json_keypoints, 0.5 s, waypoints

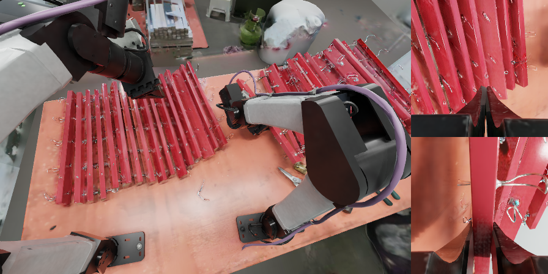R 312 -317 49, 29 -79 -54, 21 -50 84, 15. L 358 46 209, 48 -34 -81, 3 -92 40, 0. Camera 61 -12 553, 41 -11 -90, -14 -99 6
{"right": {"points": [277.2, -222.3, 114.1, 308.5, -308.4, 34.7, 315.7, -325.7, 63.9]}, "left": {"points": [299.8, 86.2, 306.4, 357.9, 36.6, 213.4, 357.2, 54.9, 205.3]}}

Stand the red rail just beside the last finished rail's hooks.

{"right": {"points": [282.2, -217.1, 127.7, 318.3, -308.5, 58.2, 321.5, -318.2, 75.4]}, "left": {"points": [299.8, 86.2, 306.5, 357.9, 36.5, 213.5, 357.3, 54.8, 205.5]}}
